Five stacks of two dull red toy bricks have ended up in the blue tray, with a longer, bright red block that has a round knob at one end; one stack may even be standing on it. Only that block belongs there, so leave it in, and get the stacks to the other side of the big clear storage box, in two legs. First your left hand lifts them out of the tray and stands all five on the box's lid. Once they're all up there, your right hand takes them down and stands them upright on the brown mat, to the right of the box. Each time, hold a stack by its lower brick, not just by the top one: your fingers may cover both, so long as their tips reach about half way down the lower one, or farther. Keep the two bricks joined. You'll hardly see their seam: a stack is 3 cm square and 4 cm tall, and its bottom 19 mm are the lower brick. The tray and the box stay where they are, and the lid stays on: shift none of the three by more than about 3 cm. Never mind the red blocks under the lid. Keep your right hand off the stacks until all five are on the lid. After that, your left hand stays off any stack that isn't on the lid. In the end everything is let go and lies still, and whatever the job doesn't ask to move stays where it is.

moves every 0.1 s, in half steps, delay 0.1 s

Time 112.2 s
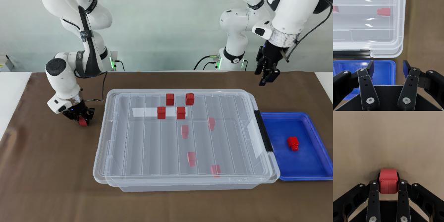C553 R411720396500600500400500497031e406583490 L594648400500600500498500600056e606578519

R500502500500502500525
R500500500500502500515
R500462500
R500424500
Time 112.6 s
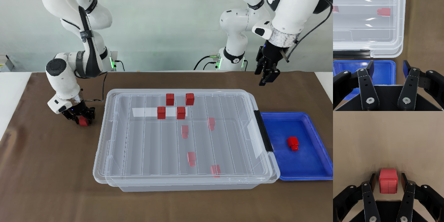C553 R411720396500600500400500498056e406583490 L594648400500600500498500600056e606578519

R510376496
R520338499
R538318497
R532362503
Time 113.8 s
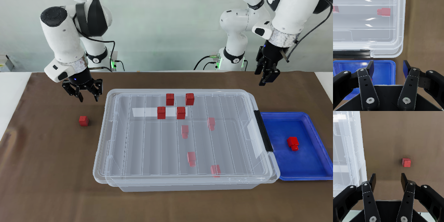C553 R433668389502600499400501496056e406579505 L594648400500600500498500600056e606578519

R599442467504504504500
R591470463506506504500
R585482460506506504500
R585488462504506504500
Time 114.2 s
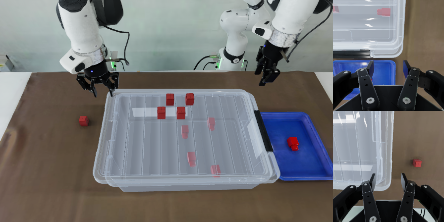C553 R450659386502600498400502495056e410580500 L594648400500600500498500600056e606578519

R585486462504506504500
R585484464504506504500
R583484464504506504500
R577484464502506506500
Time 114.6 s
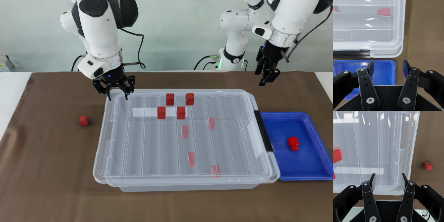C553 R464658382502600499400502495056e414583492 L594648400500600500498500600056e606578519

R567486466502506506500
R553486470502506506500
R529486475500506508500
R517486476500506508500
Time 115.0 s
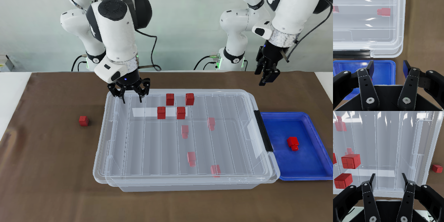C553 R477658379504600500400504495056e418586485 L594648400500600500498500600056e606578519

R511486480500506508500
R511486482500506510500
R509486482500506510500
R507488482498506510500
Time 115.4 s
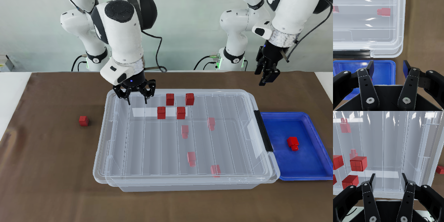C553 R481657377504600501400504495056e420588482 L594648400500600500498500600056e606578519

R505488482498508508500
R502488484498508508500
R502488484498506510500
R496488488500506510500
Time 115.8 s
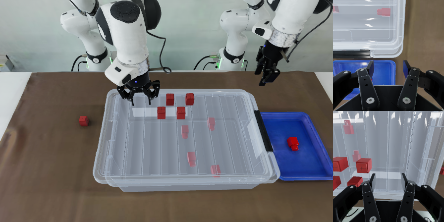C553 R484657376504600501400504495056e422589480 L594648400500600500498500600056e606578519

R492490488500506510500
R486490488498506508500
R484490488498506508500
R482490489498506508500
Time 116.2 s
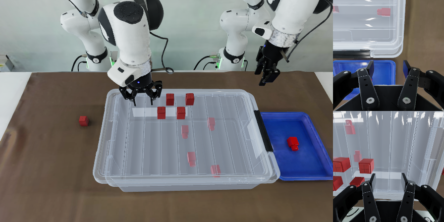C553 R486657376504600501400504495056e423590479 L594648400500600500498500600056e606578519

R482488489498506508500
R486490492498506508500
R490494496500504504500
R494498496
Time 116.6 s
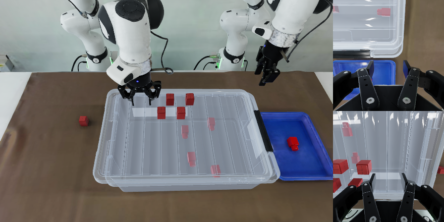C553 R484656375500600500400500497056e423590478 L594648400500600500498500600056e606578519

R496502498
hold
hold
hold
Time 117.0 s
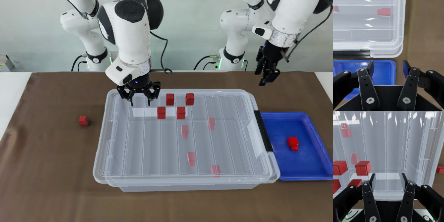C553 R483656374500600500400500498056e423590478 L594648400500600500498500600056e606578519

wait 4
R508472502
R516448502
R546450505
R572464504
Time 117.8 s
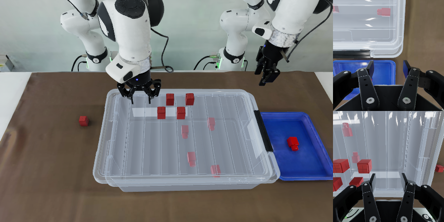C553 R484652375500600501400500497056e423591477 L594648400500600500498500600056e606578519

R590502503
R594534501
R576566498
R558584496
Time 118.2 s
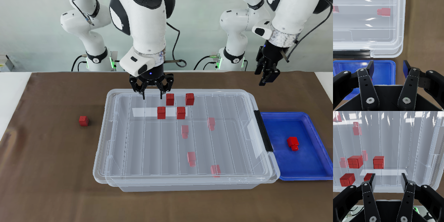C553 R495651377500600501400500497056e427593475 L594648400500600500498500600056e606578519

R536586491
R520580493
R508570498
R504546502
